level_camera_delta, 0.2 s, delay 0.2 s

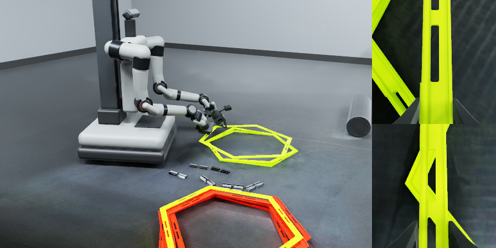R 133 809 2046, 25 76 60, 92 1 -39, 23. L 256 818 2198, 61 79 8, 12 1 -99, 23. Base. Camera 897, 0 34 94, 100 0 0

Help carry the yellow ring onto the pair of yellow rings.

R514518518500487500477 L497518531500488500477
